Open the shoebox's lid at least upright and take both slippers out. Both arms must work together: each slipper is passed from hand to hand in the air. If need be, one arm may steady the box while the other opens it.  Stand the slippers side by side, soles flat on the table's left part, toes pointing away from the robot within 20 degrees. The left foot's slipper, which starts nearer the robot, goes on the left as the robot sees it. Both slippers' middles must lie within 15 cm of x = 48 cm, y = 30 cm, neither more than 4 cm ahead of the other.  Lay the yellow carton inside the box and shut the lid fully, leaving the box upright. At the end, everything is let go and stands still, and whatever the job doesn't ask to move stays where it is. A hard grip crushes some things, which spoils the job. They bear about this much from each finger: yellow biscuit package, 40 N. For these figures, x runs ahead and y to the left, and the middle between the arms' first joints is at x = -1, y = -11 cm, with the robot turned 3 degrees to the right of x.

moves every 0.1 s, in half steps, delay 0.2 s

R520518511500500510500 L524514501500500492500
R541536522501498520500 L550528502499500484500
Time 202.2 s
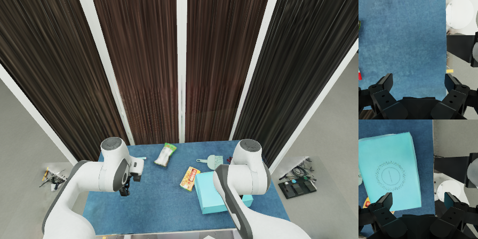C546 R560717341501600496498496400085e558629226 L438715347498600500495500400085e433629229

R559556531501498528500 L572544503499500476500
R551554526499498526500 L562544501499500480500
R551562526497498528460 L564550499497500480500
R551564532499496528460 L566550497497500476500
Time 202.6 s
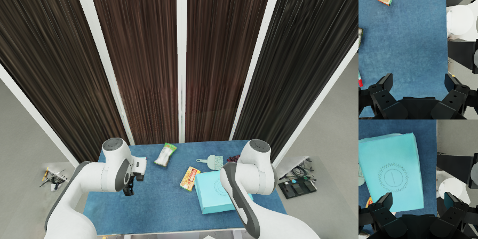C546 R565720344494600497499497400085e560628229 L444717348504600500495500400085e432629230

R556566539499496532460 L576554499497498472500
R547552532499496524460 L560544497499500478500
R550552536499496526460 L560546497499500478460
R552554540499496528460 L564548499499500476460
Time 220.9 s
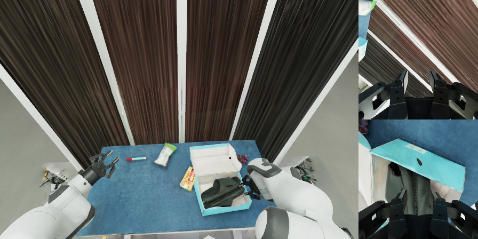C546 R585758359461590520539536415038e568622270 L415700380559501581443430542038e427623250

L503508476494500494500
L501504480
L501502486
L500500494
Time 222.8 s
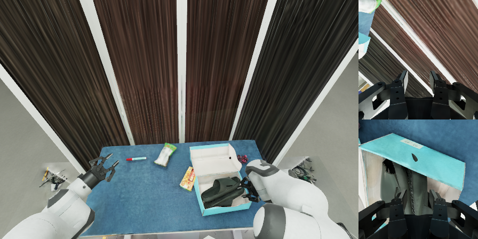C546 R583762357459589519538535414038e568623273 L415701376558502581440433544038e428624247

R489538512506500494462
R497526512506500494462 L504498500
R504518508504500494465 L504498500
R504514506504500494471 L504498500
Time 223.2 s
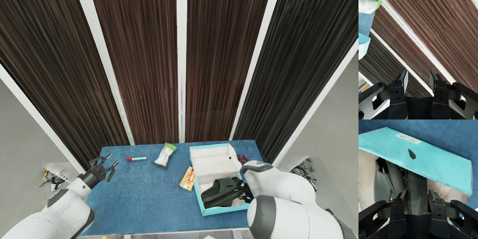C546 R579768357459589519537535414032e567624280 L415701376558502581440433544038e428623247

R504512504504500494471 L504498500
R504512504504500494472
R502512504
R502510502
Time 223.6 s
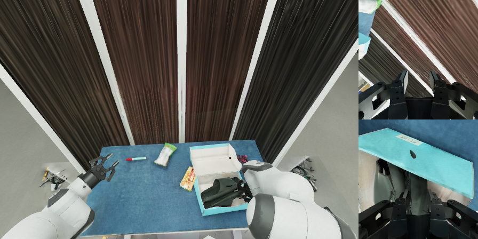C546 R579769357459589519538536415028e566624280 L415701376558502581440433545038e428623247

R500508498
R500506496
R496490498504500494490
R492474502511500488490
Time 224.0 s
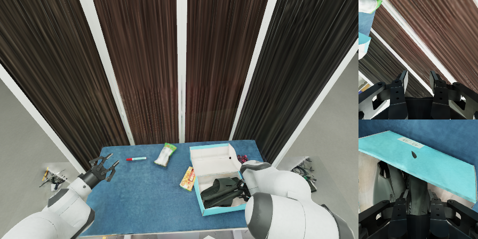C546 R580770358461590521539537415027e566624282 L416701376558502581440433545038e427623247

R490452504515500481490
R486432505519500477490
R480410503521502473482
R480396501521502471492
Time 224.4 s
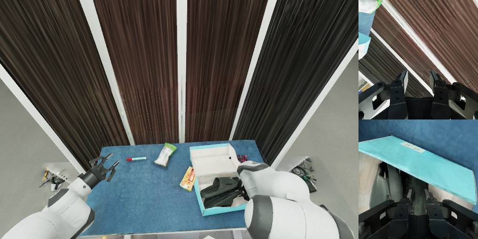C546 R581769359467592523541536416017e565624281 L416701376558502581440433545038e427623247

R488378501519502473500
R502368498517502475500
R500500500500500500500
R500500500500500500499
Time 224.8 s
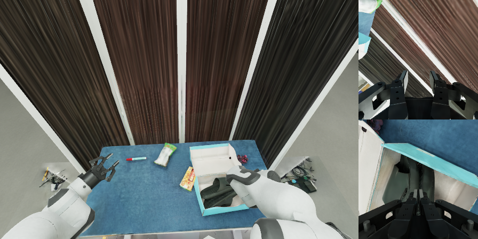C546 R579760362482594529548534419001e565622268 L416701376558502581440433545038e427623247

R500526494
R502520498
R504504504
R506492508
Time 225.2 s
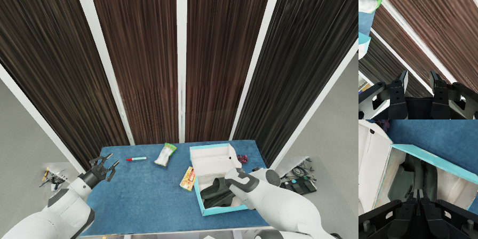C546 R577756362485594531550535421001e564621262 L416701376559502581440433545038e427623247

R506488508
R504490504
R500494498
R496496496
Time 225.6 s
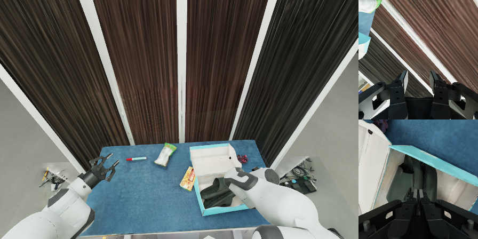C546 R578757363485594530550534420001e564621265 L416701376559502581440433545038e428623247

R494496496
R494496496
R494496496
R496496496
R496498494
R496498494
R498500494
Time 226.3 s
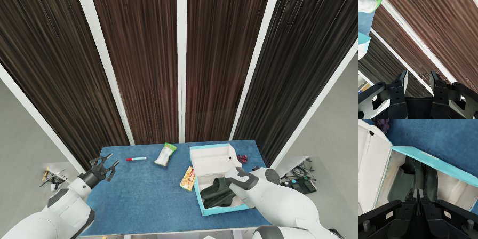C546 R578756363485594531550534420001e564621265 L416701376559502581440433545038e428623247

R500500496
hold
hold
hold
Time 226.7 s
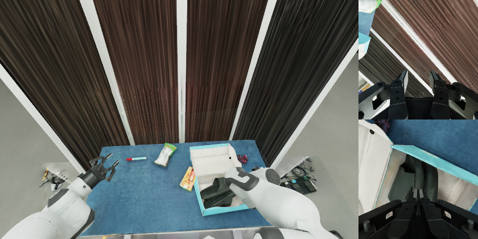C546 R578756363484594531550534420001e564621264 L416701376559502581440433545038e428623247

hold
R506512492495496512536
R511524486491494526536
R510520492493494522534
R514520501495494524525
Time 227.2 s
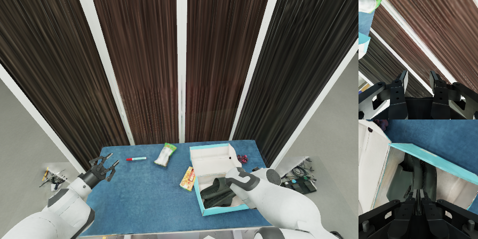C546 R578756362483594530550534420004e565621264 L416701376558502581440433544038e428623247

R512524507493494524516
R508530508493494524507
R511528513493496516500
R513528515493496512500
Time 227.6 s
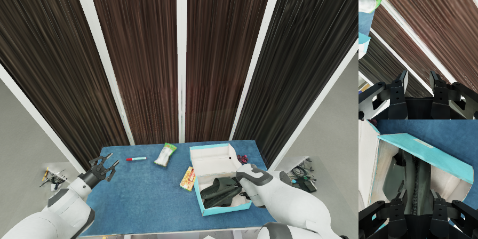C546 R578758358467591525547539421038e567622265 L416701376558502581440433544038e428623247

R511528515493496512500
R511528513493496514500
R514530511493496516500
R518528511493496514500
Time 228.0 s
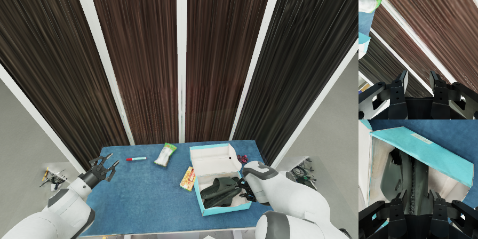C546 R579760357459588522546541421038e568622269 L416701376558502581440433544038e428623247

R517524513496498508500
R517520515
R513518515
R511514515
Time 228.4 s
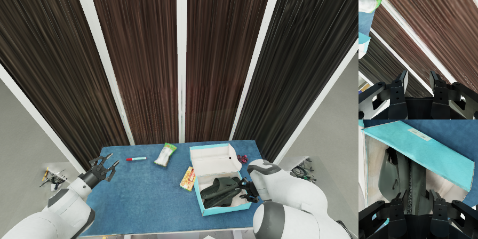C546 R579762356453586519545542421038e568623274 L416701376558502581440433544038e428623247

R509514514
R509512512
R508510508
R504506504
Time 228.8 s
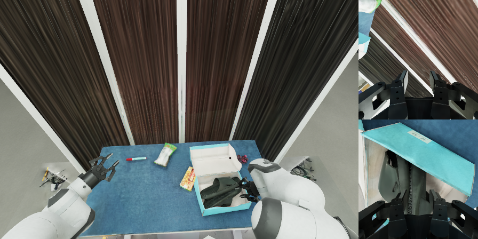C546 R580763357452586519545542421038e568623276 L416701376558502581440433544038e428623247

hold
hold
R496496500
R496496500
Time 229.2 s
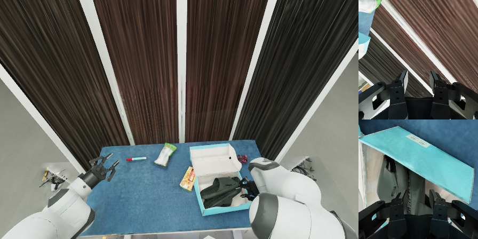C546 R581765358453586518545541421038e568624280 L416701376558502581440433544038e428623247

R498496498
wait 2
R498496498
R498496498
R498496498
R488502497504502496500
R478508495506506490500
R476518495507506486500
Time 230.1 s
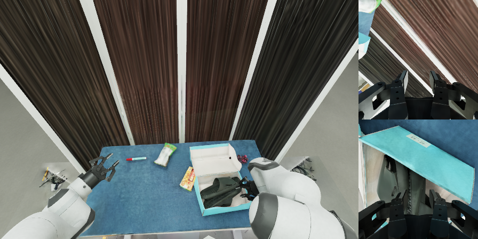C546 R581765358453586518545542421038e568624280 L416701376558502581440433544038e428623247

R474524493507506486500
R478526495505502488500
R484528499502500492500
R490528502500500492500
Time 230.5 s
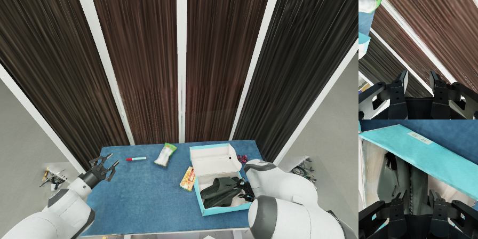C546 R578766358456587522543542420038e567623279 L416701376558502581440433544038e428623247

R494530504500500492500
R498532502498500492500
R496536502496498492500
R498536502496498492500
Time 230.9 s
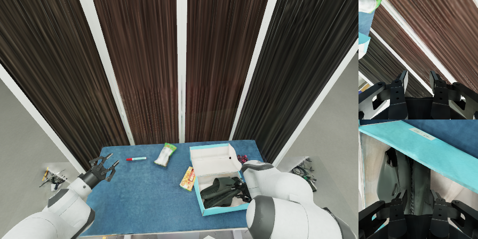C546 R575768359456587525543544421038e566624280 L416701376558502581440433544038e428623247

R498536504496498492500
R502530506496498492500
R500528504496498494500
R500526504496498494500
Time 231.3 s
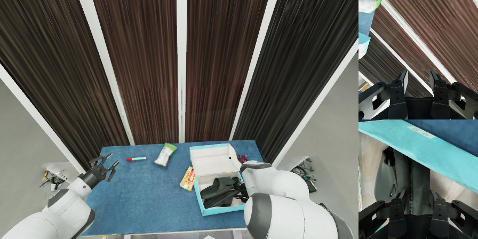C546 R575770359457587525543544421038e565624282 L416701376558502581440433544038e428623247

R498524504496498494500
R498524504496498494500
R500524504496498494500
R498522504496498494500
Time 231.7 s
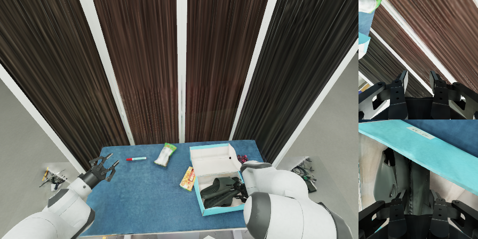C546 R575770359457586525542544421038e565624282 L416701376558502581440433544038e428623247

R498520502494498496500
R498518502496498496500
R498516500496498496500
R498516500
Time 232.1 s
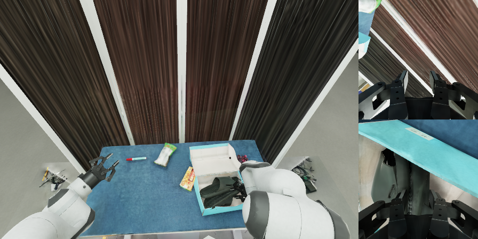C546 R575771359458587525543544421038e565625284 L416701376558502581440433544038e428623247

R498514500
R498514500
R498514500
R498512502
R498512502
R498512502
R498512502
R498512502
R498512502
R500512502
R500512502
R502508500
R504504498
R506502496
R508498494
R508498494
R508498494
R506502494
R504506496
R502510498
R500516498
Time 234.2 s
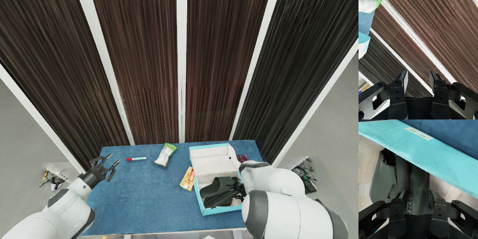C546 R575772359458587525544543421038e565625284 L416701376558502581440433544038e428623247

R500516498
R500516498
R500514498
R500514498
R500514500
R500514500
R500514500
R500512500
R500512500
R500512500
R500512500
R500512500
R500512500
R500512500
R500512500498500498510
R500512500498500498510
R498512500498500498508
R502512496
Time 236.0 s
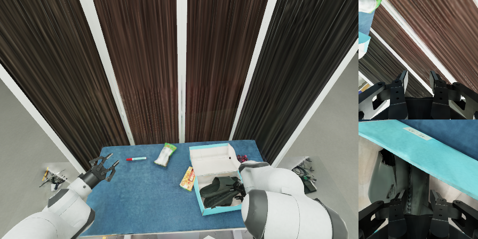C546 R575772359459588524544543421044e565625285 L416701376558502581440433544038e428623247

R504510494
R504506494
R504506494
R504506492
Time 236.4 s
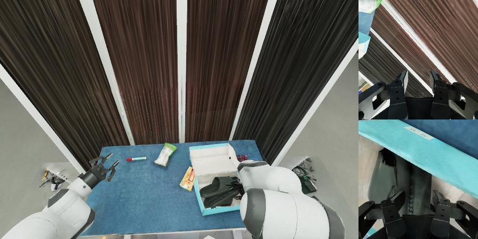C546 R574773360459588524545542421048e564625286 L416701376558502581440433544038e428623247

R504506494
R504506494
R504506492
R504506494
R504506494
R504506494
R504506494
R504506494
R504506494
R504506492
R504506492
R504506492
R504506494
R504506492
R504506492
R504506492
R504506492
R502506496
R500506498
R500506498498500500460
R500506498498500500460
R500506498498500500460
R500502500500500500464
R498498502500500500469
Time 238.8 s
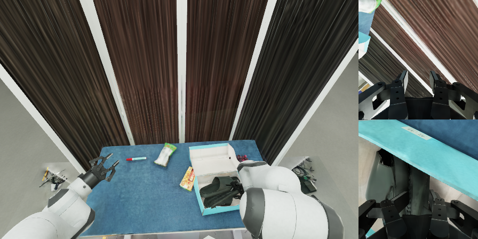C546 R574774359459588523545542421035e564625287 L416701376558502581440433544038e428623247

R498498502500500500469
R498498500500500500469
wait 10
R498492500502500496490
R496486500504500492490
R496478500507500486490
R496472500509500484490
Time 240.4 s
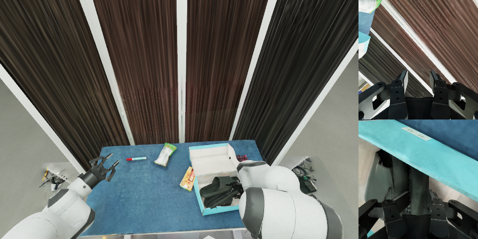C546 R574774359460589523545541421030e564626287 L416701376558502581440433544038e428623247

R496466498511500484490
R496462498511500484490
R498466498510500490490
R500470498508500494490
